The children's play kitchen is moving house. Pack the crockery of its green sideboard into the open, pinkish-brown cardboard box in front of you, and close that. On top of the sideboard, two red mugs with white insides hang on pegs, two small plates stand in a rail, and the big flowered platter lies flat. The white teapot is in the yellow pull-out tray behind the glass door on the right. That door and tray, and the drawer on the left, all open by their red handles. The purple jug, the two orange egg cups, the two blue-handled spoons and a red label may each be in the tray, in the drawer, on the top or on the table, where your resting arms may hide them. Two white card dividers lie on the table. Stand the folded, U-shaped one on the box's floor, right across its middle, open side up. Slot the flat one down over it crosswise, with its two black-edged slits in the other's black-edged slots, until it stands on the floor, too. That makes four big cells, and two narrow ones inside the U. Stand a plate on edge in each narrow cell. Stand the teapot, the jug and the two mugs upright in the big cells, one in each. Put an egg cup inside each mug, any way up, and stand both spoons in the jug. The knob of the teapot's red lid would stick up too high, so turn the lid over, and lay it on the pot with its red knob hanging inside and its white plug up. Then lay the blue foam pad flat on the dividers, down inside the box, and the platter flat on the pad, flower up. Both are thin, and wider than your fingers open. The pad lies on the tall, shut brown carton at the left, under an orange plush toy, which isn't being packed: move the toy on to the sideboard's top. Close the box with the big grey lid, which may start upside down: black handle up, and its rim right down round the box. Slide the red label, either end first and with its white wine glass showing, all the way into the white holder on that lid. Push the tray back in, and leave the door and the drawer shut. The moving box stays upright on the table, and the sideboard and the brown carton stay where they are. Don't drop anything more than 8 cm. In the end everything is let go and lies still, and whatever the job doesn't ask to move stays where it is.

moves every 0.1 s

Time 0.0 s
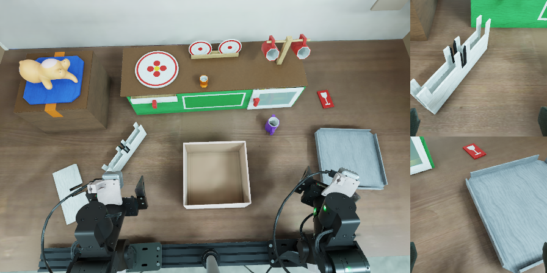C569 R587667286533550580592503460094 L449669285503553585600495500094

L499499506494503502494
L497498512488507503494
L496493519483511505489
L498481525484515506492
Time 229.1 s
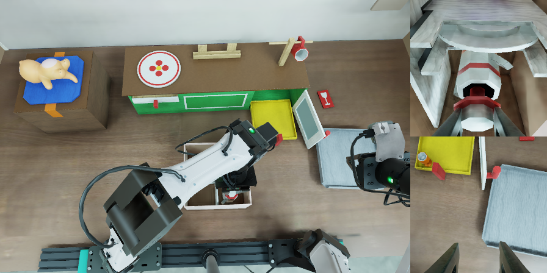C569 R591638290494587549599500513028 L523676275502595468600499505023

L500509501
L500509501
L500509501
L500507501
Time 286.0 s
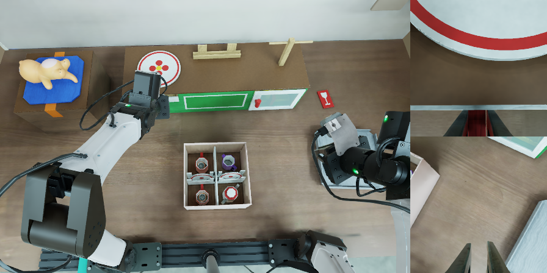C569 R571640295477587545589499546009 L466673345500582557600498503012

L501501499499500500494
L501501499499500500495
L501500499500500500495
L502501484499500500505
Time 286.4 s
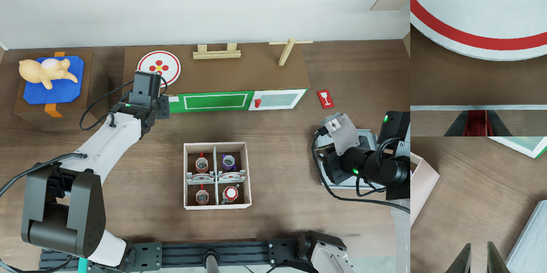C569 R571640295477586545589499546009 L466673345500582557600498503012

L504501469497501500500
L503502469
L501501461497500500500
L502502455496500500500
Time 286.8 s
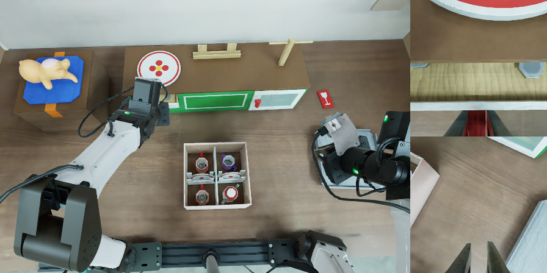C569 R571640295477587545589499546009 L466673338500583556600499503012

L502502456496500500500
L502501458497500500500
L501502459497500500500
L501501459497500500500
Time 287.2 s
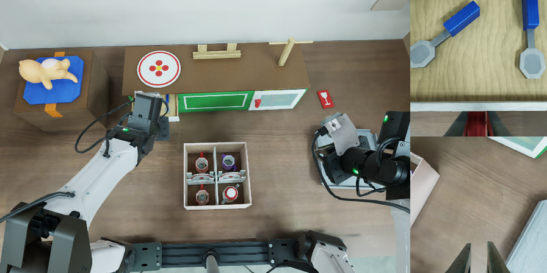C569 R571640295477587545589499546009 L467673326500585553600499503012

L501501469
L501502473
L500502475498500500500
L500502475
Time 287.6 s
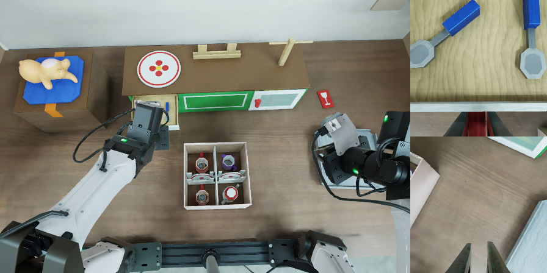C569 R571640295477587545589499546009 L467673320500586551600499503012

L500502478
L500502479
L500502480
L500502480498500500500
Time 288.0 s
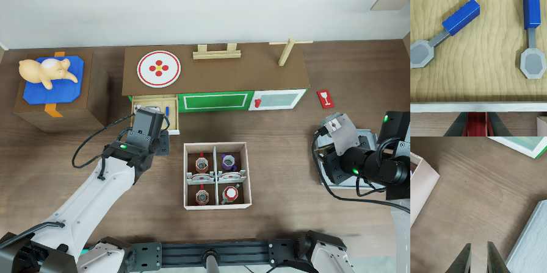C569 R571640295477587545589499546009 L467673316500586550600499503012

L500502481
L500502483
L500502486
L500501488
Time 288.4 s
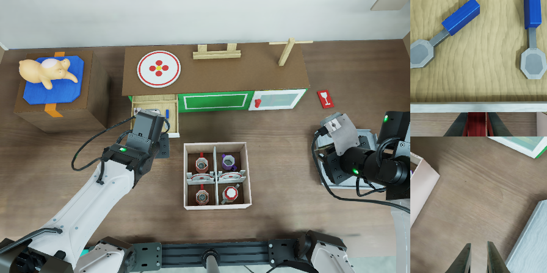C569 R571640295477587545589499546009 L467673314500587549600499503012

L500502489
L500501490
L500501490
L499501492
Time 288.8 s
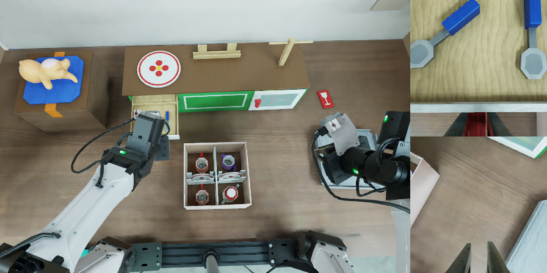C569 R571640295477587545589499546009 L467673312500587549600499503012

L499501495
L499501498
hold
hold
hold
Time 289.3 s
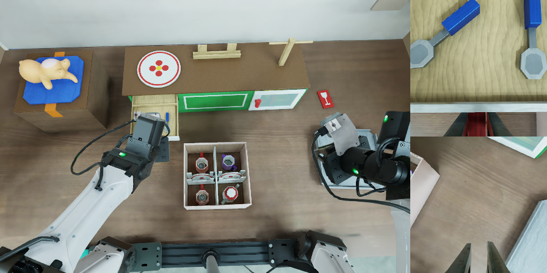C569 R571640295477587545589499546009 L467673312500587549600499503012

L499501500500500500522
L500501500500500500522
L500501500500500500513
hold
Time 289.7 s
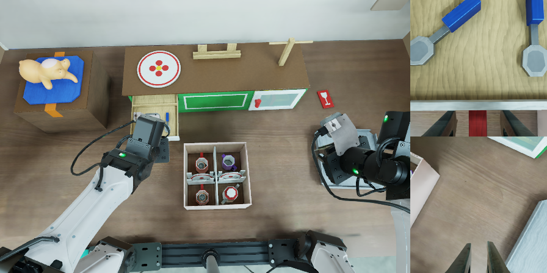C569 R571640295477587545589499546009 L467674311500587549600499503033

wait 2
L501484497
L501469493
L500457497502506499500
L503450507506511498500
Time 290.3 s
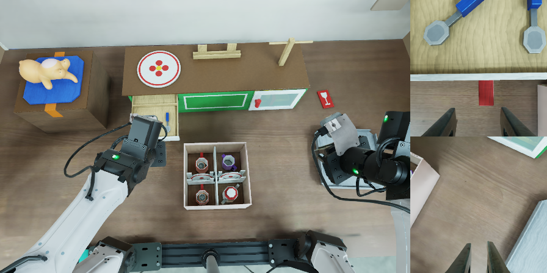C569 R571640295477587545589499546009 L466667307499589546600501501033

L501458510504518498500
L497466512501522499500
L495470515501526499500
L495470518501529499500
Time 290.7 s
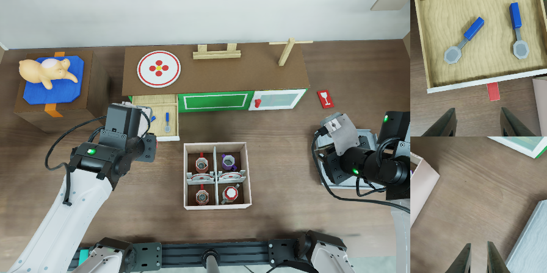C569 R571640295477587545589499546009 L462658309507589545599500484033

L495474520500530499500
L494477522500531499500
L495479522501531499500
L495481523502532499500
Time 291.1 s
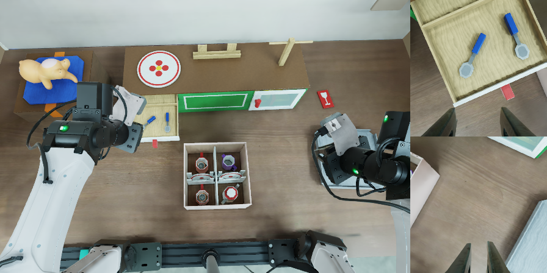C569 R571640295477587545589499546009 L457652314517591538591500460033

L497485522502531499500
L498489522502531498500
L502496519502530498500
L504500518502530498500
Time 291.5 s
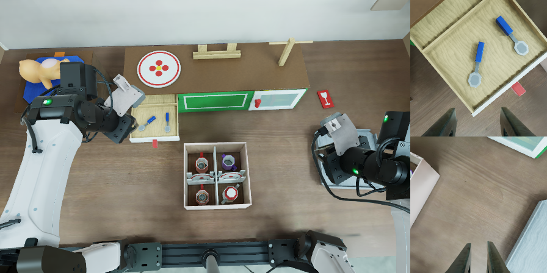C569 R571640295477587545589499546009 L455651318527592530577498436033

L507504514502522498500
L507504513503514498500
L506503511503507498500
L506504511503504498500
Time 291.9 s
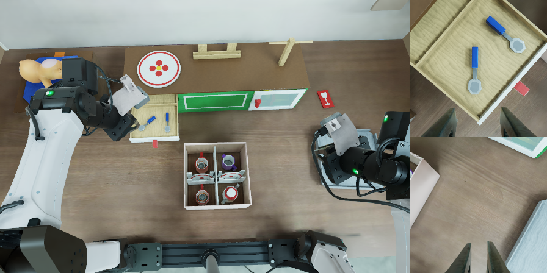C569 R571640295477587545589499546009 L456652320530592526568499427033

L507507510502503498500
L507511508500502498500
L507514505498502498500
L507512503497502498500
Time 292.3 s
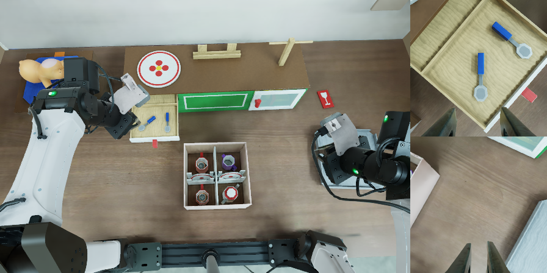C569 R571640295477587545589499546009 L456653322530591529567501426033

L506510503498502498500
L505507503
L505507503
L505507502
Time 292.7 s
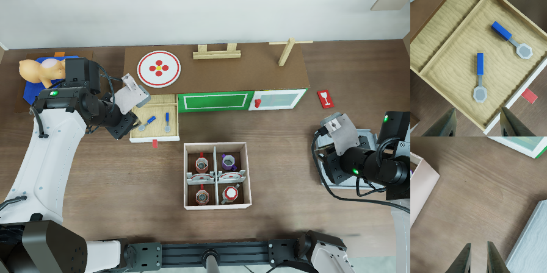C569 R571640295477587545589499546009 L456654322530591529567501426033

L505507502
L504506502
L503503501
L503501501
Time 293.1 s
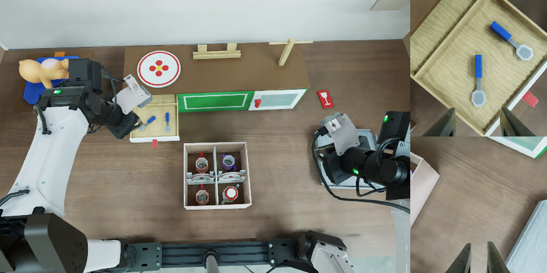C569 R571640295477587545589499546009 L457656323531591527567499425033

L502499501
hold
hold
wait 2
L503509503
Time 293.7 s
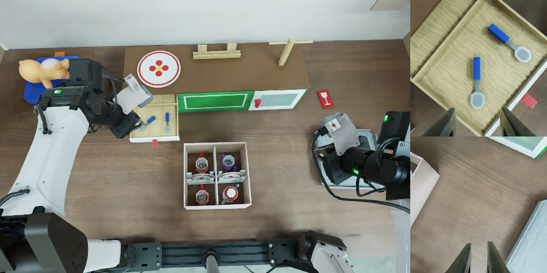C569 R571640295477587545589499546009 L458656323532591527566500425033

L506518507
L506518503
L505519501497498500500
L504515503498497500500
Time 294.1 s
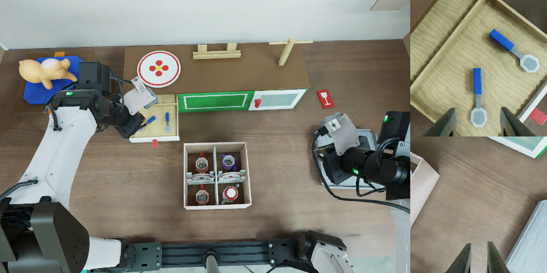C569 R571640295477587545589499546009 L460661325532590528565500424033

L504516503498497500500
L502514501498497500500
L501511500498497500500
L500509501498497501500
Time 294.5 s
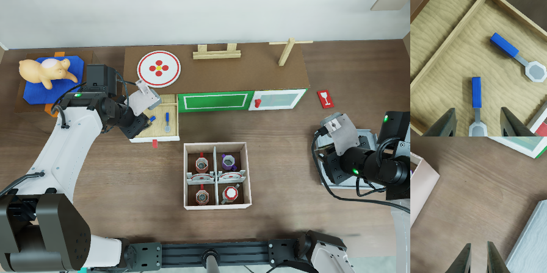C569 R571640295477587545589499546009 L461665326533590527565499424033

L501510501
L501511501
L500511501499497501500
L499510501499497501500
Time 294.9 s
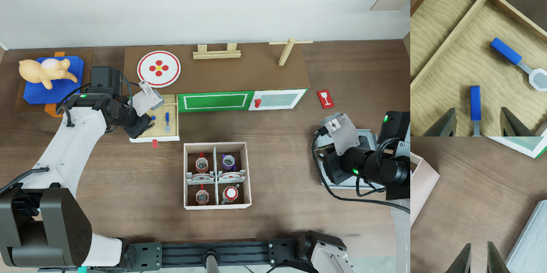C569 R571640295477587545589499546009 L463667327533590528565499424033

L498508500498497501500
L498505499498497501500
L497503499498498501500
L497502499
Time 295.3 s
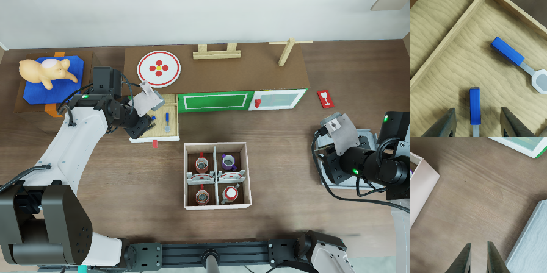C569 R571640295477587545589499546009 L463669327533590527565499424033

L497502499
L497501499
L497501500
L498501500
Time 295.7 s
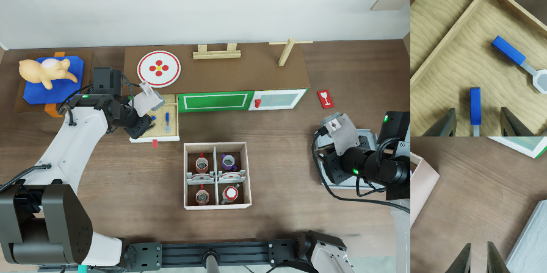C569 R571640295477587545589499546009 L463669327533591527565499424033

L498500500
hold
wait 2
L499499500500499501495
L499499501501499501495
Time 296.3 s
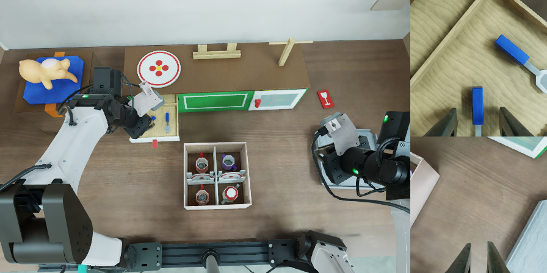C569 R571640295477587545589499546009 L462669328532591527566499425030

L499499500501499501494
L500500499500500500494
L501500499500500500494
L501499499500500500494
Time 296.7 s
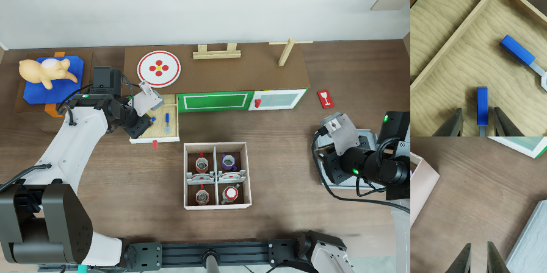C569 R571640295477587545589499546009 L462669328531591527567499426022

L501499499500501499494
L502499499500501499494
L502499499501501499494
L502499499501501499494
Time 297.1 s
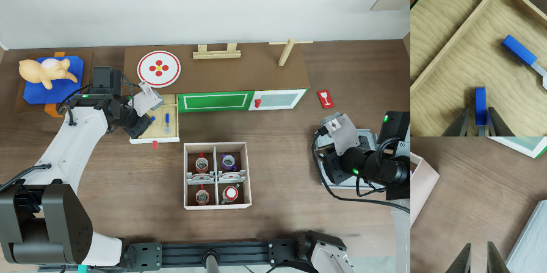C569 R571640295477587545589499546009 L462669328531591527567499426013

L502500499500501499495
L502500499500501499495
L502500499500501499495
L502500499500501499495
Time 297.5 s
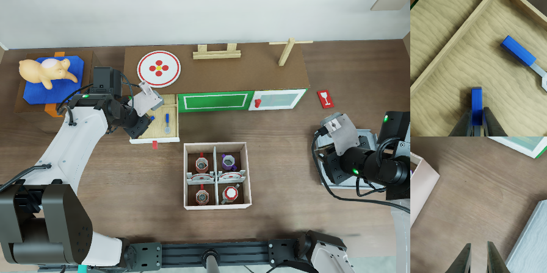C569 R571640295477587545589499546009 L462669328531591527567499426007

L501500499500501500495
L501500499500501500495
L501500499500500500507
hold
hold
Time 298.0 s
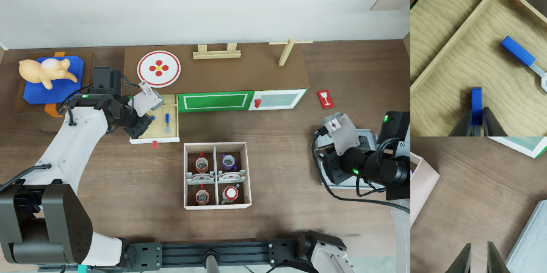C569 R571640295477587545589499546009 L462669327531591527567499425007

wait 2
R491498496501492501500 L501489500504500500500
R481495493502484501500 L500478501507500500500
R472491489503477502500 L500466503509502497500
R466486489504473503500 L499458506509503495500
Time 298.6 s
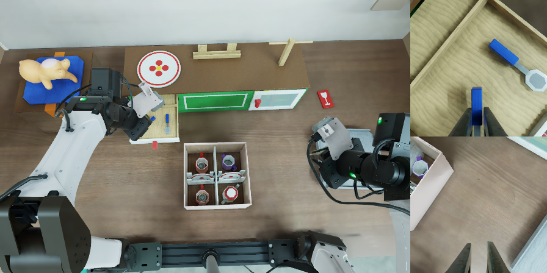C569 R567641292472587541583501555009 L463666326533590529566500425007

R465481490506472503508 L505460504509507490500
R464479491507472503508 L509461505512511486500
R464480490507472504510 L519465496513514483500
R464480489506473504506 L528469490514515482500
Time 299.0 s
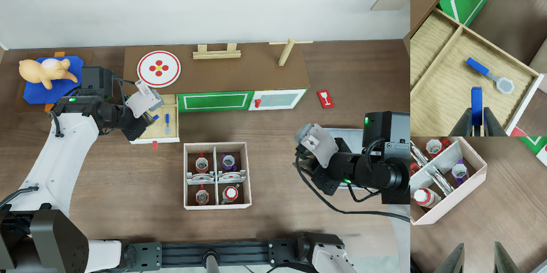C569 R555636287458585532562501578021 L468658323549582529556496418007

R475485493505480503500 L523477490510512486500
R477487494504482503506 L525484487508511487500
R477489494503482503506 L528488484508511486500
R477489494503482503500 L529488482508510487500
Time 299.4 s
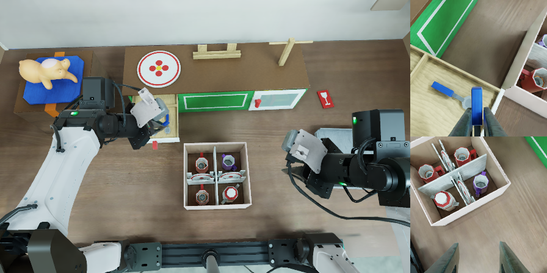C569 R548633284451583526546499589028 L477655317563573528546494412007

R478490494503482503506 L532487480507510487500
R478491494503482503506 L533488479507510487500
R477491494503482504500 L535490476506510486500
R483493496502487503500 L523490484504506490500
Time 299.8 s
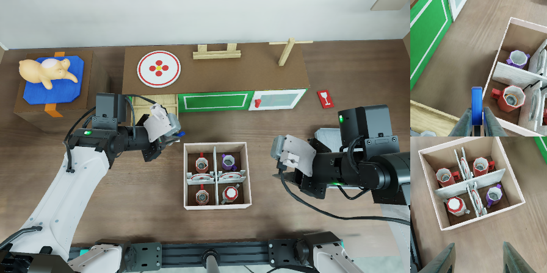C569 R542632282446582519530498595033 L488654309574563524534496406007

R484495497502487503500 L524490484502505490500
R483496496502485503500 L527491483503505489500
R481497496503483503500 L533493477503507487500
R485496497503487503500 L522493483501504490500
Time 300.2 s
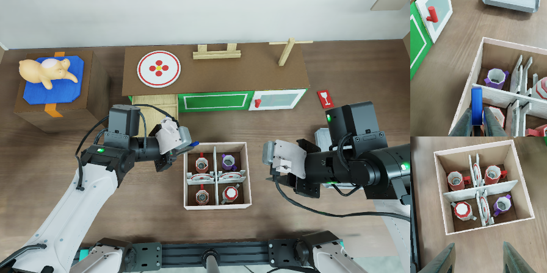C569 R538632280443581512517497598033 L497654302582553520525498403007

R486498498503486503505 L522494483499504490500
R485500499503485504505 L526494482501505490500
R484503499502482504500 L532494476501507489500
R487502500502486504500 L522495483499504492500
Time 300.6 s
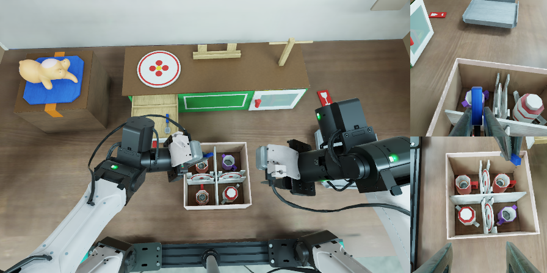C569 R535633280440580506504496600038 L507653295589544515517500401007

R487507501501491502500 L521495483498504491500
R487510502500495501500 L524495484500505490500
R489515501496497500500 L526495480499506490500
R492516500494499499500 L520496484497504492500
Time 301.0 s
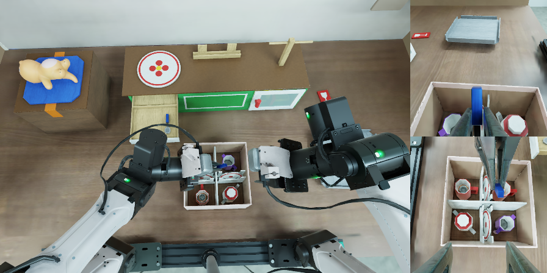C569 R532635281439579504498493600038 L515653288594534508508503400007

R495513500495500499500 L516496488497503493500
R497509499496500499500 L513496492498502494500
R499506499497500499500 L512498494498502495500
R499506499 L510500497497501497500
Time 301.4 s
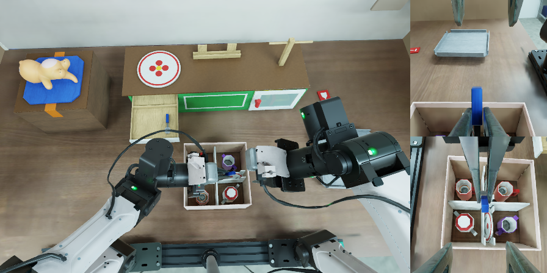C569 R531636281439579503497495600038 L520651283596527504503504400007

R499506499 L508501498497500498500
R499506499 L507501499498500498500
R499505500 L507501501498500497500
R499503500 L508501501498500498500
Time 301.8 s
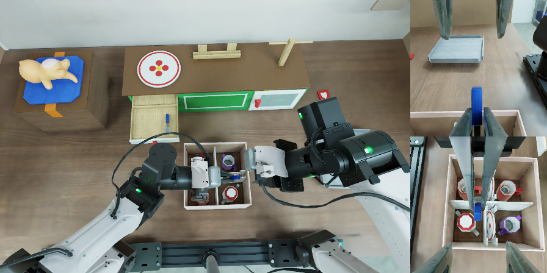C569 R531638281440580501497497600038 L522651281597523501500504400007

L507502501498500498500
L505501503
L502502505
L501501506498498500500
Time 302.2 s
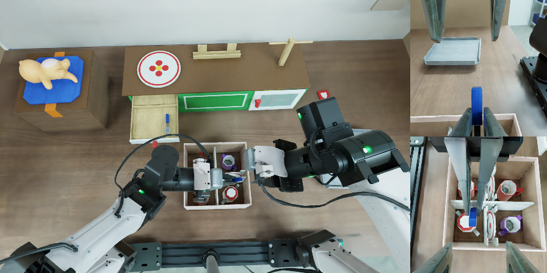C569 R531638281440580501497497600038 L524651280598522500499503400007

L501500506
L501499506
L501500506
L501499506
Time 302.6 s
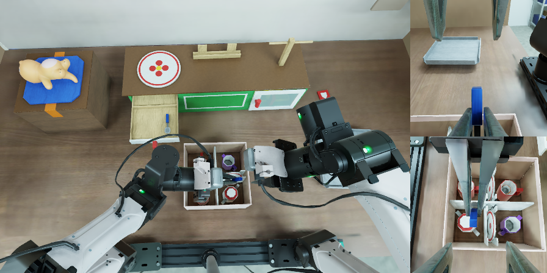C569 R531638281440580501497497600038 L524652280598522500499502400007

L501498505
L500497505
L500497504
L501497504
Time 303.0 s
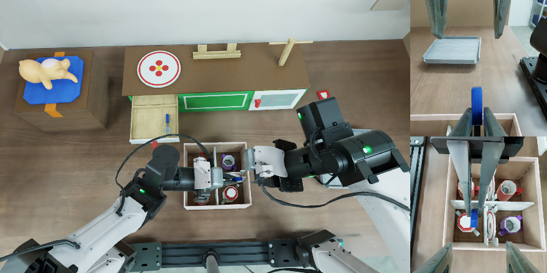C569 R531638281440580501497497600038 L524652280598522500499501400007

L501497503
L501497503
L501497503
L501497502
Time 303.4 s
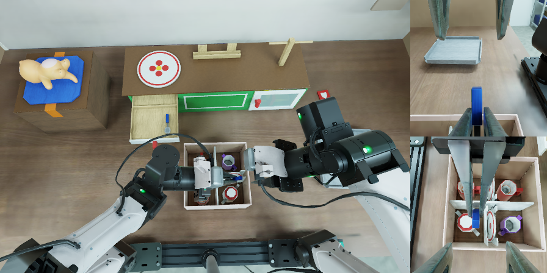C569 R531638281440580501497497600038 L524652281598522501500502400007

L500498502
hold
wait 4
R494507500
R489513499
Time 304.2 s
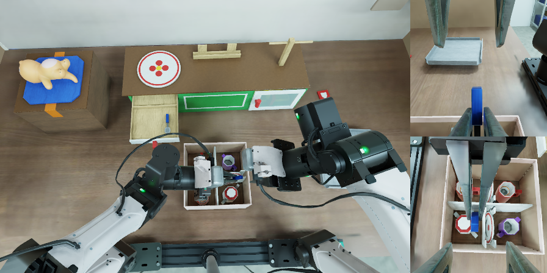C569 R529639281439580501496496600038 L524651281598522501500502400007

R489515497498501499500
R493510496497502499500
R495507498498503499500
R495507499
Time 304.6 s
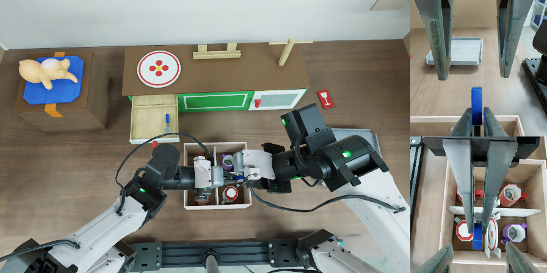C569 R526643280440580500496497600038 L524651281598522501500502400007

R496507499
R497506499
R497505500
R496505500
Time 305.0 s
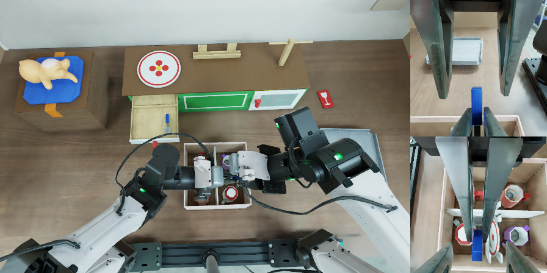C569 R524646280440580500497498600038 L524651281598522501500502400007

R496504499
R498503499
hold
hold
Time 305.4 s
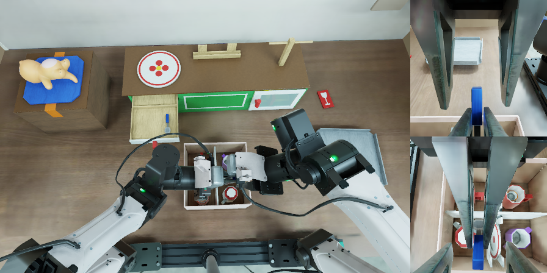C569 R523647280441580500497498600038 L524651281598522501500502400007

hold
hold
hold
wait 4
R500499500500500500495
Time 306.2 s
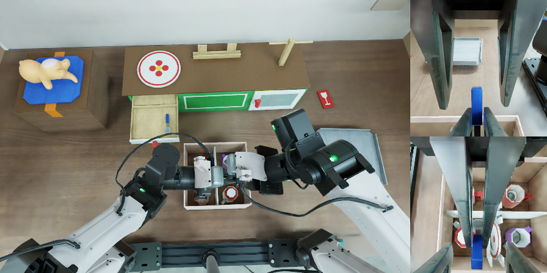C569 R523647280441581500498498600037 L524651281598522501500502400007

R500499500500500500495
R500499500500500500494
R500499500500500500494
R500498500500500500494
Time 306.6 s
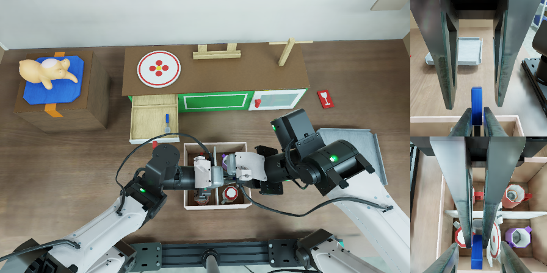C569 R523647280441581500498498600028 L524651281598522501500502400007

R500499500500500500494
R500499500500500500494
R500499500500500500494
R500498500500500500494
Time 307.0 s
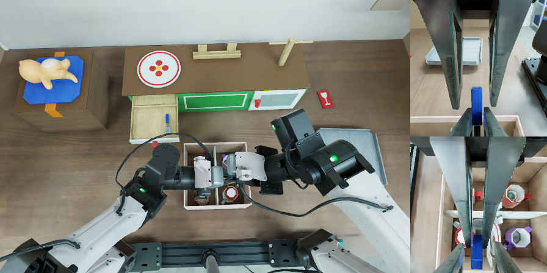C569 R523647280441581500498498600019 L524651281598522501500502400007

R500499500500500500494
R500498500500500500494
R500498501500500500494
R500498501500500500495
